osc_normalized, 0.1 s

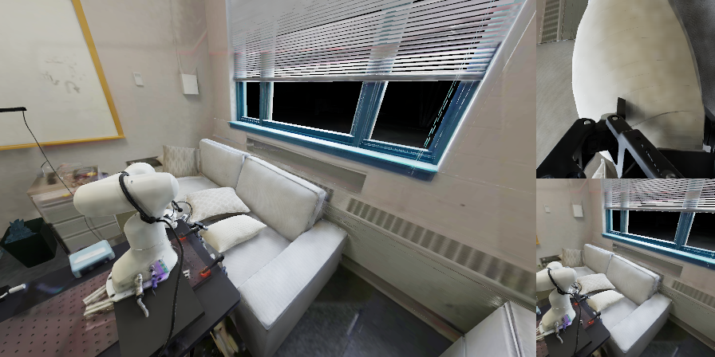R 333 331 78, 69 -67 -27, -27 11 -96, 61. Camera -26 -617 996, 65 62 -44, 71 -70 4

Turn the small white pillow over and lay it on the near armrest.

[-0.002, -0.003, 0.000, -0.001, 0.006, -0.005, 0.51]
